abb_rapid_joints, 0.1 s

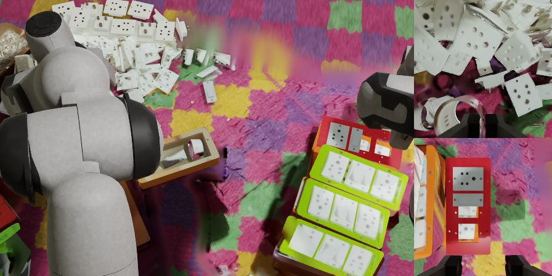R joints -16 36 11 -109 -11 145 -36, 624 -251 166, 0 0 -100, 99 -11 0, 39. L joints 11 50 12 -98 -19 146 63, 602 461 92, 1 -1 -100, 30 -95 1, 5. Camera -14 59 1318, 41 6 -91, 15 -99 0
T_ROB_R: MoveAbsJ [-15.8,36.4,10.8,-109.4,-11.1,144.7,-36.3], vmax, fine, tool0;
T_ROB_R: g_MoveTo 39.2;
T_ROB_L: MoveAbsJ [11.2,49.8,12.4,-98.1,-18.6,146.2,63.0], vmax, fine, tool0;
T_ROB_L: g_MoveTo 5.1;

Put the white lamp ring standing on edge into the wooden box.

T_ROB_R: g_MoveTo 39.8;
T_ROB_L: MoveAbsJ [2.2,39.4,13.2,-117.7,-20.0,155.0,52.8], vmax, fine, tool0;
T_ROB_L: g_MoveTo 0.0;
